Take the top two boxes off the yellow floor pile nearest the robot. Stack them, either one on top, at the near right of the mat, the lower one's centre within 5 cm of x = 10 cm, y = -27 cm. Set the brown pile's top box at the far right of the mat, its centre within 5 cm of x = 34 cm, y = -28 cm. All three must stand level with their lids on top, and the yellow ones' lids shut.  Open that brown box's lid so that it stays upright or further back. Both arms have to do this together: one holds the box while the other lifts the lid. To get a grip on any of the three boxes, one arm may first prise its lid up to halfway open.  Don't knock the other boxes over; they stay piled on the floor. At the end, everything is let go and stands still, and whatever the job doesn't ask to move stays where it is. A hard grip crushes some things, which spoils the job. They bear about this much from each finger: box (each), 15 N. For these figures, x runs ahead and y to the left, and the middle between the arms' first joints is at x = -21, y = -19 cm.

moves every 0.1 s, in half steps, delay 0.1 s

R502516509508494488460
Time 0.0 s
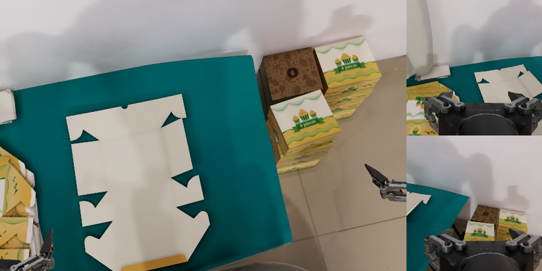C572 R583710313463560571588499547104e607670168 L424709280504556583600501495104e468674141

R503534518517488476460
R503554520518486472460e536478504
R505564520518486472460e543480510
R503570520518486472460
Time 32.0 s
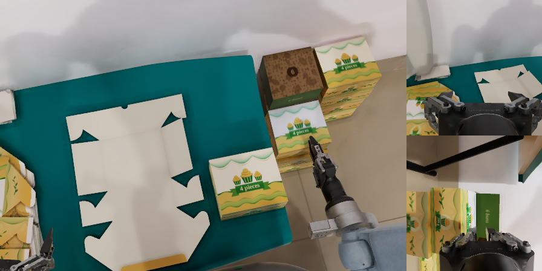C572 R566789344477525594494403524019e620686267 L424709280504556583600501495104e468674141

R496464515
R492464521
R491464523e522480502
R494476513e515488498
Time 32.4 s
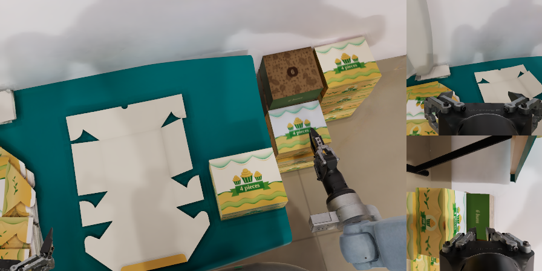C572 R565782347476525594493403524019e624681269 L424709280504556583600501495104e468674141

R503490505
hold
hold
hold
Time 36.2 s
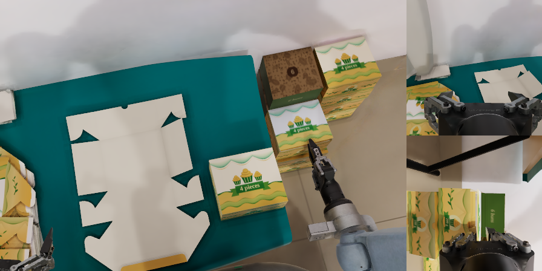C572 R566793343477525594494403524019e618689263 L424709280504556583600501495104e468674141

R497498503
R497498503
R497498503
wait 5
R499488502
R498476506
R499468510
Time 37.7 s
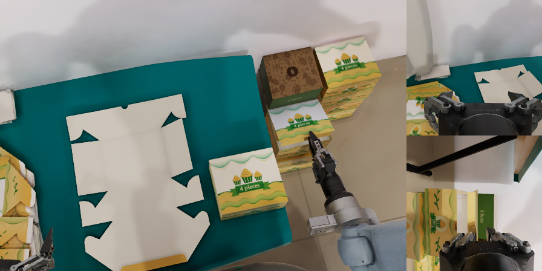C572 R565785346477525594494403524019e623684265 L424709280504556583600501495104e468674141

R496468515
R497482510
R499494502
hold
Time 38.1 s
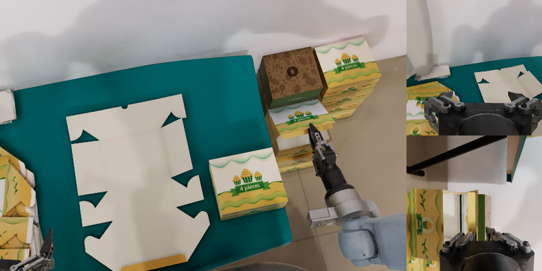C572 R564780348477525594494403524019e625681267 L424709280504556583600501495104e468674141

hold
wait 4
R505506491
R505510483
R524518467
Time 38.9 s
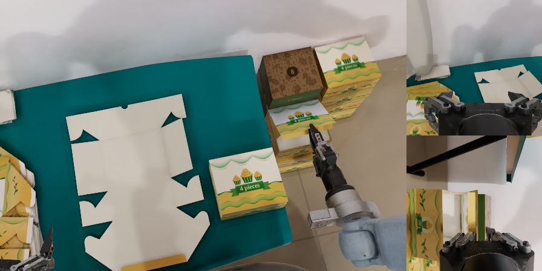C572 R565780348477524594494403524019e626681266 L424709280504556583600501495104e468674141

R540524455
R535520466
R518512487488512540500
R502500501480524584500
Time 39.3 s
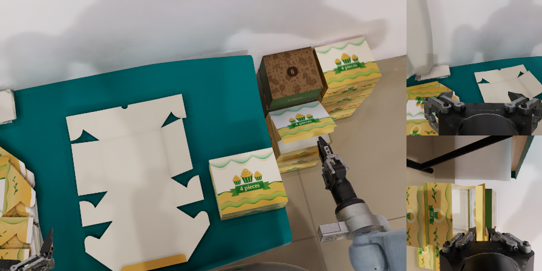C572 R570784341477525594500403526019e627682263 L424709280504556583600501495104e468674141

R502500501476530597500
R500500500476528599500e506514452
R498500499477528600500e505516447
R504500499476530599500
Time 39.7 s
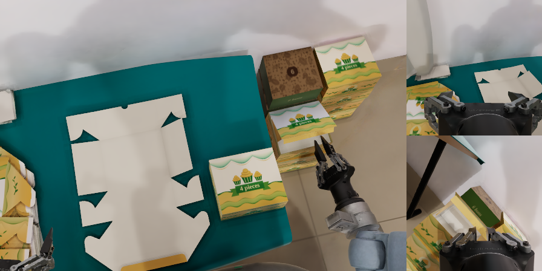C572 R571783342477526594567434534019e628684256 L424709280504556583600501495104e468674141

R502500499476528597500
R500496500478528598500
R506506502472518554500e517502432
R524512505467508513500e537474465
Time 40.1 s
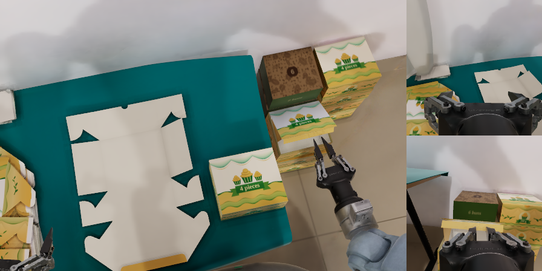C572 R571784342477529593597496525019e630685248 L424709280504556583600501495104e468674141

R527504514467500499500
R517504513467498499500
R509506511466496501500
R510502515466498501500
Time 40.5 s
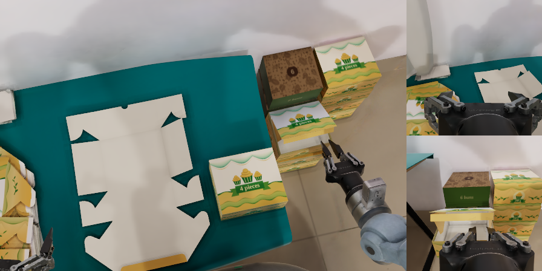C572 R577788343478552582597503524019e637678246 L424709280504556583600501495104e468674141

R514504517467498499500e523468515
R512504516467498499500e516474515
R516504517470498497500
R513500518475498499500
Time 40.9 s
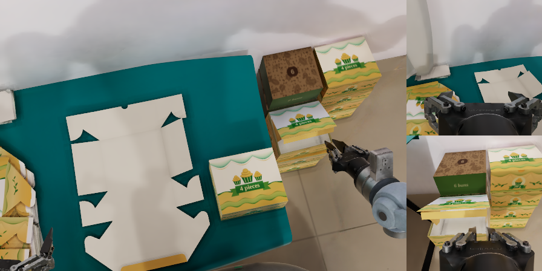C572 R580791344478572566597508524019e641672250 L424709280504556583600501495104e468674141

R510500517481500501500
R507500510490500499500
R510502509492500498500
R510506507486500498500
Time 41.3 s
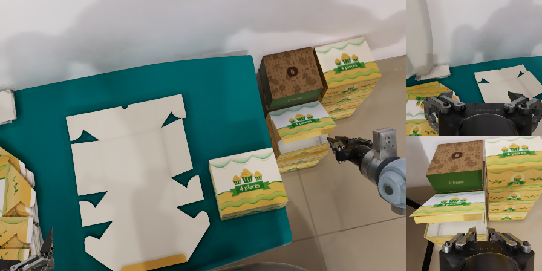C572 R582792346478580556597510523019e642669254 L424709280504556583600501495104e468674141

R511504512484500499500
R513502514484500499500
R511502512490500499500
R505498510
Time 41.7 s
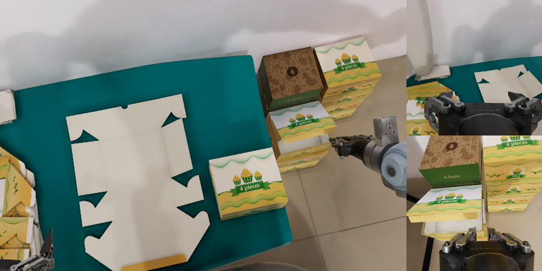C572 R583793346478586546597512523019e642669256 L424709280504556583600501495104e468674141

hold
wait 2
R500512508
R498524514
R497520510
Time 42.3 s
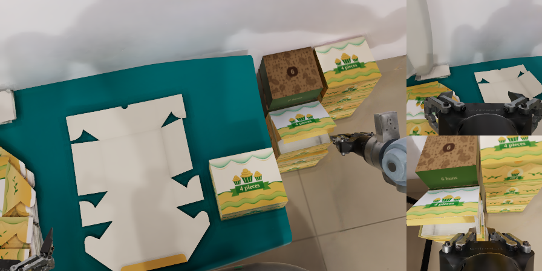C572 R584795348478586546597512523019e641669257 L424709280504556583600501495104e468674141

R496518507500498500500
R495518509
R493518508
R496514507
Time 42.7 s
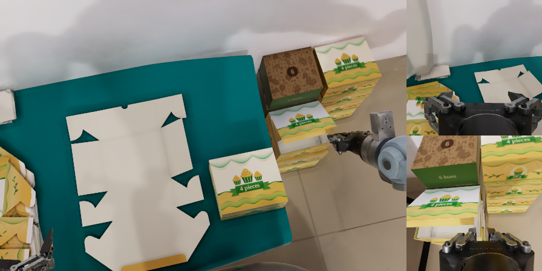C572 R583798350478586546596512523019e638672259 L424709280504556583600501495104e468674141

R498512508
R496512507
R494514507500498500500
R494512507
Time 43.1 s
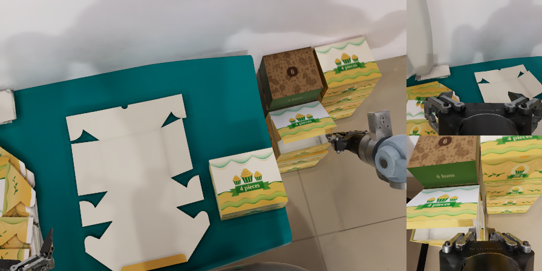C572 R583801351478586545596512524019e636674260 L424709280504556583600501495104e468674141

R497508503
hold
hold
hold
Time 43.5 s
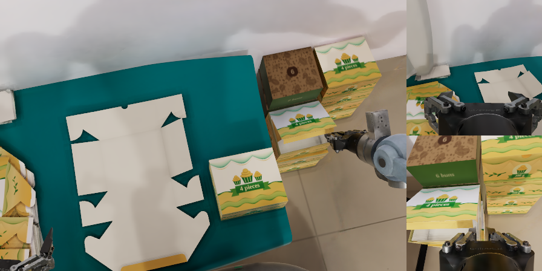C572 R583802352478586545596512524019e635675260 L424709280504556583600501495104e468674141

hold
hold
R500500500500500500486
R500500500500500500486
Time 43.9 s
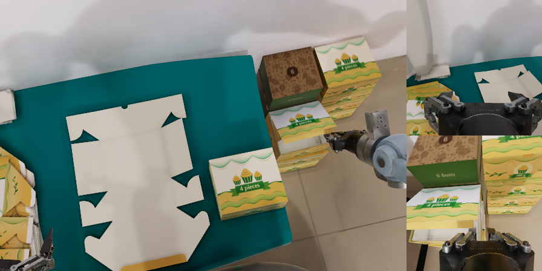C572 R582802352478586545596512524016e635675260 L424709280504556583600501495104e468674141

R500500500500500500491
hold
R501492496
R500484492
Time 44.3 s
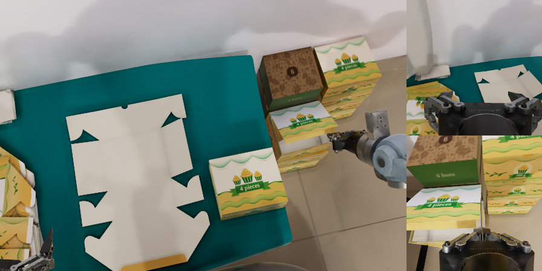C572 R582802352478586545596512524003e636674260 L424709280504556583600501495104e468674141

R503462484
R504444480
R499418483
R494404484
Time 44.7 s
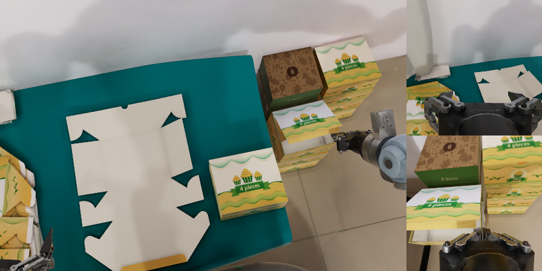C572 R583793349478586545596512524003e641669258 L424709280504556583600501495104e468674141

R492396485
R492396483e539442474
R490396483e536442475
R490398483
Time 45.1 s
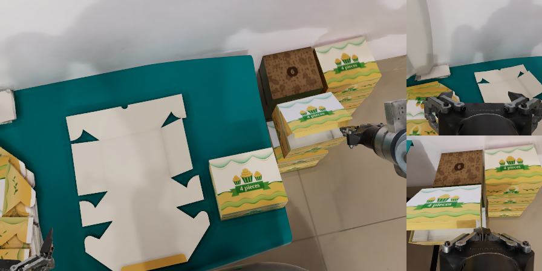C572 R583774346478586545596512524003e649656255 L424709280504556583600501495104e468674141

R492398483
R494398484
R494396484
R494396484
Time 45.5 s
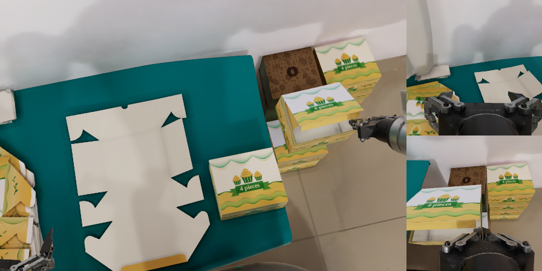C572 R583754343478586545596512523003e655642252 L424709280504556583600501495104e468674141

R493398481
R495398482
R494408486
R495416490
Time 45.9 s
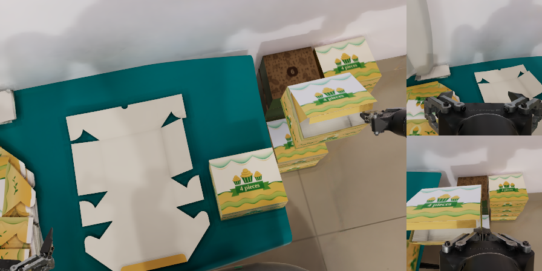C572 R583734340478587545596513524003e658624251 L424709280504556583600501495104e468674141

R495452494
R498482499
hold
hold
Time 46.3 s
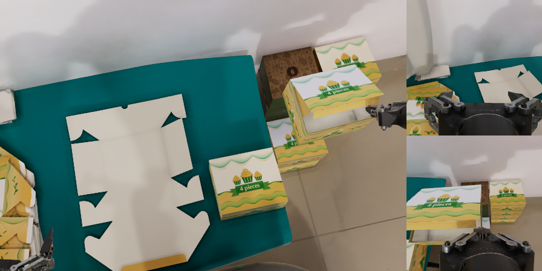C572 R582726339478586545596512524003e658616250 L424709280504556583600501495104e468674141

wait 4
R479500479
R455500460
R458502465
R457502463
R455502460501502498500
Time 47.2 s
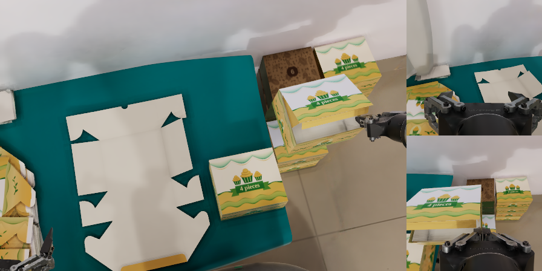C572 R576726334478586546596512524003e658618251 L424709280504556583600501495104e468674141

R444502450
R443500452
R445500451
R445500453
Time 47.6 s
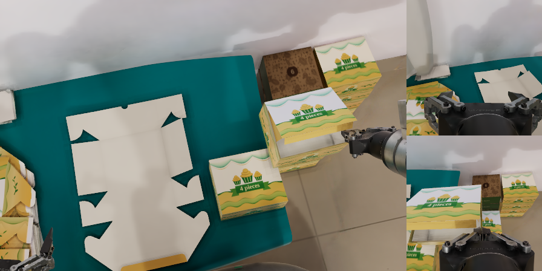C572 R567726325480586546597510523003e658625251 L424709280504556583600501495104e468674141

R445500453
R445500453
R447500453499500502500
R447500453e481586493
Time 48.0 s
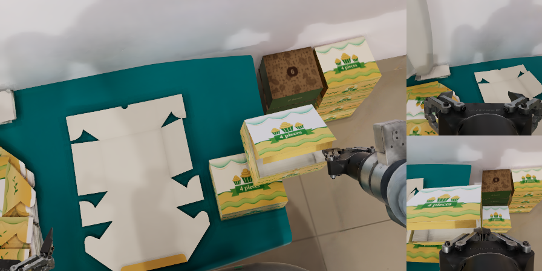C572 R557726316480586546597510523003e656637252 L424709280504556583600501495104e468674141

R445500451e474598488
R447500453499502502500
R456500464
R464504467
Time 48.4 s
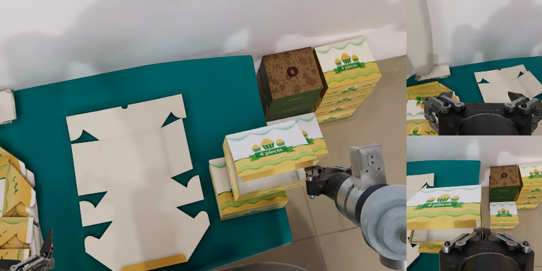C572 R548726308480586547597510522003e652653250 L424709280504556583600501495104e468674141

R470504473
R477504479
R483510487
R492514493
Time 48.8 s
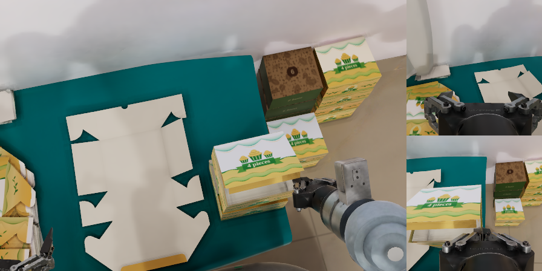C572 R543727303480586547597511522003e648662249 L424709280504556583600501495104e468674141

R497518495
R497516497
R495514496
R497514497499502498500
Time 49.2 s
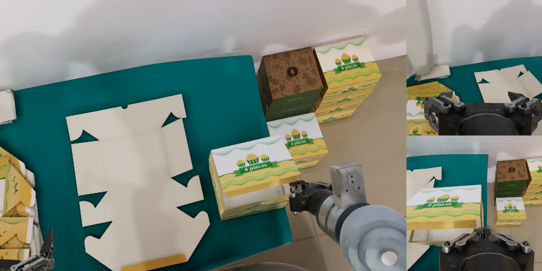C572 R542730303480586547597511522003e647664248 L424709280504556583600501495104e468674141

R499514498
R499508502
R501504502
hold
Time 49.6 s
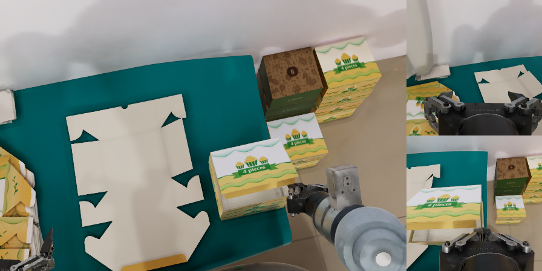C572 R542732302481587546597510521003e646666248 L424709280504556583600501495104e468674141

hold
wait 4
R500500500500500500517
R500500500500500500517
R500500500500500500513
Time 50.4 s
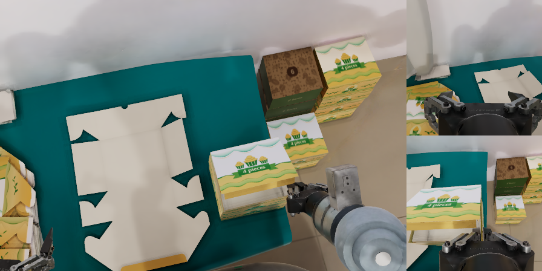C572 R542732302481587546597510521011e646666248 L424709280504556583600501495104e468674141

hold
hold
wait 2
R501490496
R503480490
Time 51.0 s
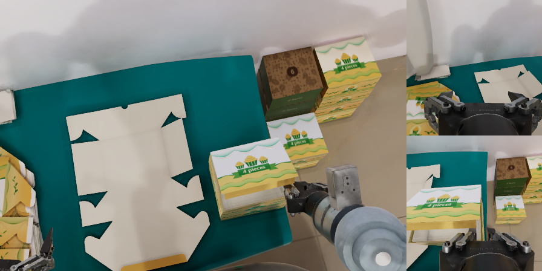C572 R542732302481587546597510521019e646666248 L424709280504556583600501495104e468674141

R504472487494500500500
R504468485486498498500
R529470506484498491500
R550478521483498487500
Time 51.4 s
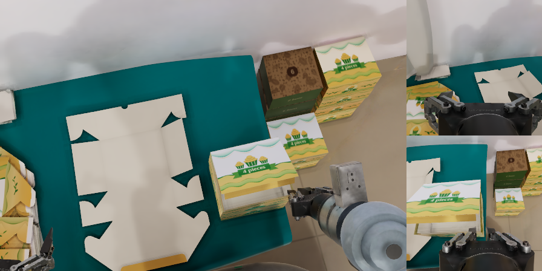C572 R544728298483591538597510521019e646664251 L424709280504556583600501495104e468674141

R544466542484498485500
R524450553482498484500e487454602
R498436564485498487500e475402657
R496434565484498483500
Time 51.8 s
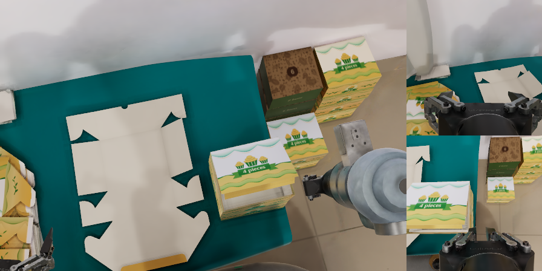C572 R550722302491597522597504522019e645656264 L424709280504556583600501495104e468674141

R472444548489498487500e450372650
R453450541498500491500e438398630
R441476518502500494500e431440603
R440504499
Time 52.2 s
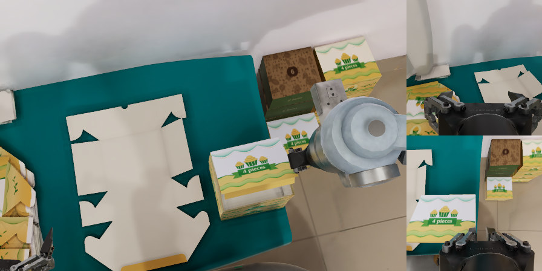C572 R543714308496599516597500522019e637639288 L424709280504556583600501495104e468674141

R465534486
R487542488
R501542488e493484510
R498526491e492468514
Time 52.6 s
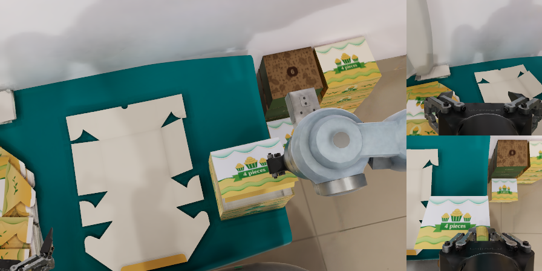C572 R537720306497599517597499523019e630639296 L424709280504556583600501495104e468674141

R502516501
R501518498
R499518496
R498516493e490478512
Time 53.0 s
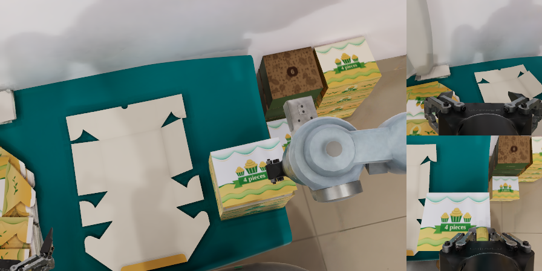C572 R537725306497599517597499523019e629636297 L424709280504556583600501495104e468674141

R497514495e489470516
R501506502
R502508501
R498510499
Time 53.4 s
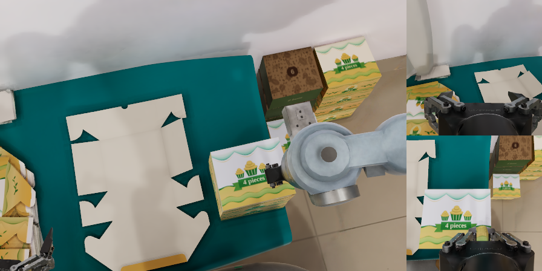C572 R537727305497599517597499523019e628633299 L424709280504556583600501495104e468674141

R499510498e490480512
R499506498e490478512
hold
hold
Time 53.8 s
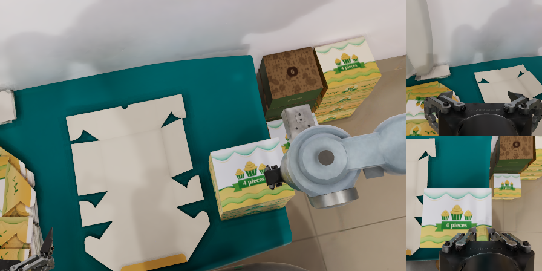C572 R537729304497599516597499523019e627631300 L424709280504556583600501495104e468674141

hold
hold
R507484510510488493500 L512504508502508499460
R517470521521478485500 L525506515505516497460
R532472526521474483500 L535510523505518497460e448484491
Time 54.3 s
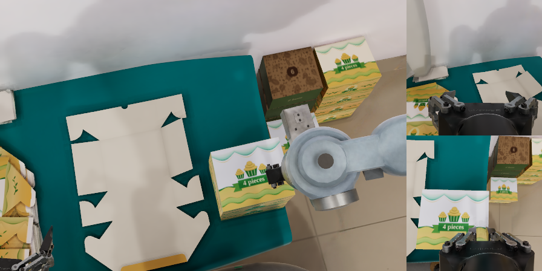C572 R539727306500598522596494527019e626629301 L426710280507555583600500491086e466674140

R549484533519476485500e512454495 L540512526507516498460e444482492
R547492526513484489500e512452493 L534516518503512497460
R548492528514484487500 L534516518503512497460
R555494533519480485500 L538512526505516497463
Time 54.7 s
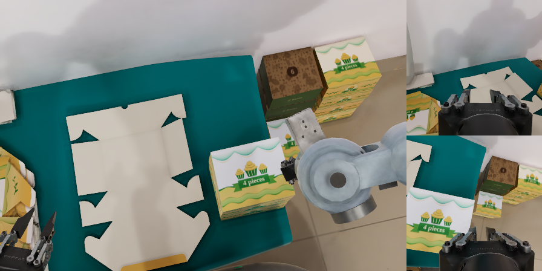C572 R547724313505594535590480540019e627623300 L433712285517552584598499481031e458672140

R547498524514486487500 L534510520503512497476e465500507
R546502522512484489500 L533510522504512499491e464500508
R552502538518480487500e529482473 L541512524504516499500
R547506524512486489500e520482481 L532510520503512497500
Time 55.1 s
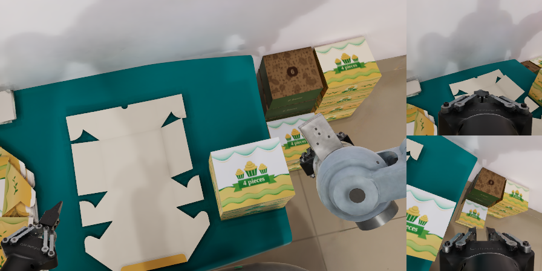C572 R556723320508588547581466548019e632621296 L440713290525549584596499472000e452673142

R540514526512484487500 L533508522505512497500
R544518544518480487500 L540512526505514497500
R540524528512486489500 L534510520502512499500
R536534527510488486500 L533508522504514499500
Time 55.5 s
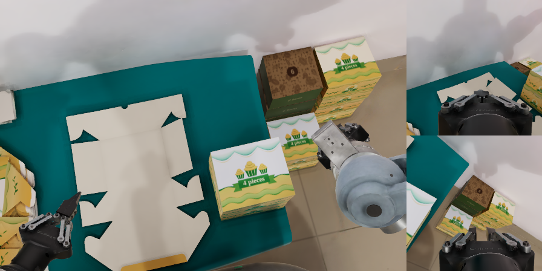C572 R564726328509581558571454553019e636619293 L447715294533546582593498463000e448676146

R528540541517482484500 L540510526507516498500
R525538530512486487500 L531510522505512497500
R521544529512486487500 L532510520503512497500
R513548541517480486500 L538510526505514497500
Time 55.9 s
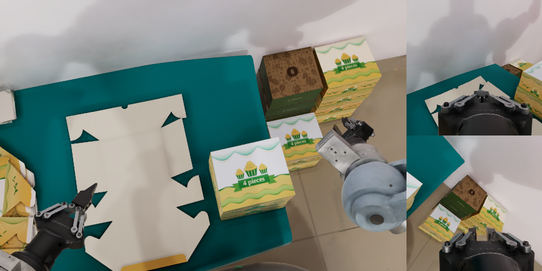C572 R569732335509573568561442554019e634622294 L454717298541543580589499455000e444679150

R518546530512486487500 L533510522504512499500
R520544533512486487500 L533510522504514499500
R513548541517480486500e483542510 L540510526505516497500
R518546532514486487500e491540504 L533510522503512497500
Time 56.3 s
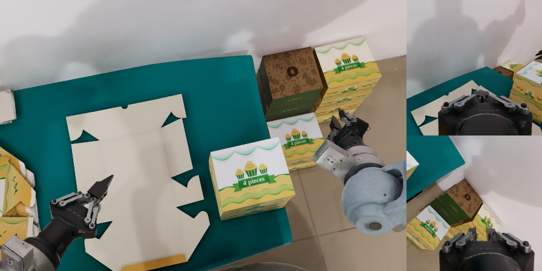C572 R570740343505564577548431554019e630627298 L461719303549539577584499447000e440683156

R520548531514486487500 L533510522502512499500
R511548543518480487500 L538510526504514499500
R520544533513486485500 L533508522505512497500
R520544533515486485500e488542499 L523508515505512497500
